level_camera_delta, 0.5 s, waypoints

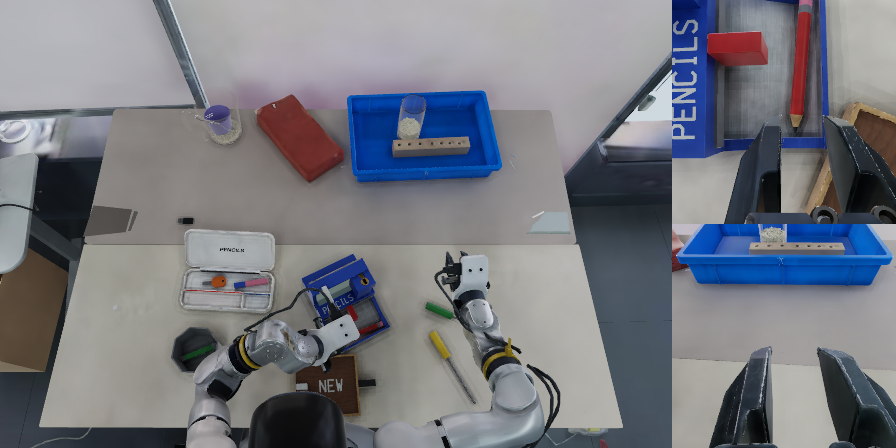R 245 912 347, -9 34 94, 100 0 10, 24. L 10 983 191, 48 82 32, 44 8 -89, 22. Camera 1039, 0 91 42, 100 0 0

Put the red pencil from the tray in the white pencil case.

R500500500500500500501 L523539517500509500494
